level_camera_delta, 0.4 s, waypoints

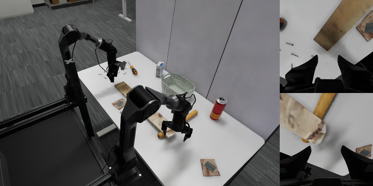R 182 771 536, -1 100 -1, 94 0 -34, 90. L -174 764 1004, 0 100 0, -22 0 -97, 59. Camera 840, 0 67 74, 100 -1 0

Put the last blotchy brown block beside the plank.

R630504391501470499501 L544507347500492500498
